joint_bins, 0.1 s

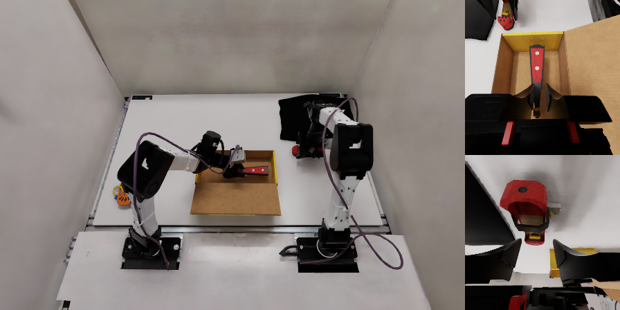R joints 0 121 89 -58 0 98, 405 -269 38, 2 0 -100, -99 15 -2, 69. L joints -32 109 52 16 49 36, 292 -23 57, 1 -91 -42, -100 2 -6, 24. Camera -209 2 946, 54 2 -84, 1 -100 -2

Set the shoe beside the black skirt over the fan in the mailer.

128 128 128 128 128 128 206 128 131 129 127 128 128 0
